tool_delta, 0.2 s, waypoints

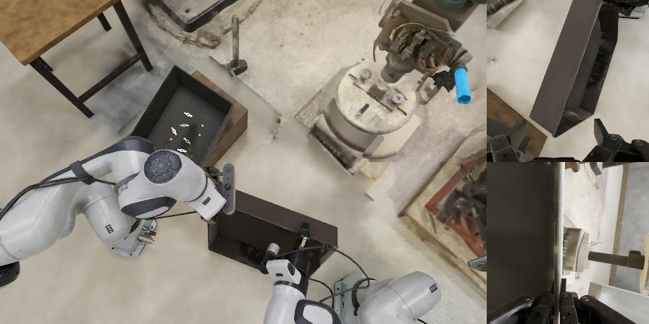R 192 994 95, 33 47 82, 14 -88 45, 5. L -71 907 168, 24 97 -1, -2 -1 -100, 88. Camera 1343, 0 95 30, 100 0 0

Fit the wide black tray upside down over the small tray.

R496489464488502503495 L533530507492499511500
